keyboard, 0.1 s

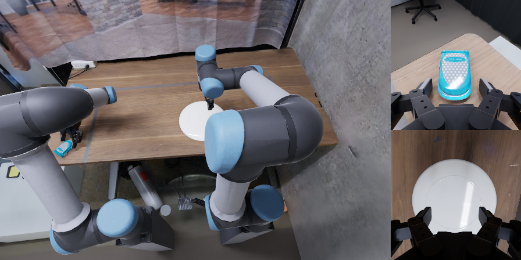R 49 800 642, 7 100 2, 19 1 -98, 72. L -652 931 493, -38 71 -59, -84 0 53, 72. Camera 957, -1 86 52, 100 2 0

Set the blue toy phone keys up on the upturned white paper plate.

R> x1 L> x14
